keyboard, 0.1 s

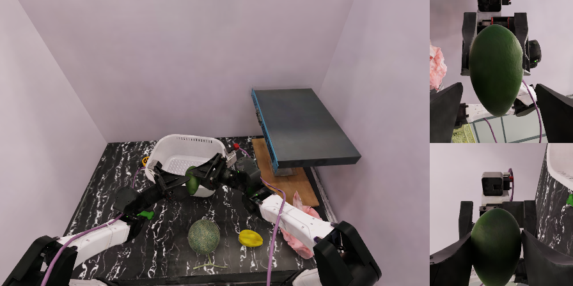R -86 564 388, -88 5 48, 13 98 14, 52. L -102 571 354, 85 -19 49, -14 -98 -14, 84. Camera 856, -2 73 69, 100 3 0

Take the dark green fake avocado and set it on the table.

R> x40 L> d2 w1
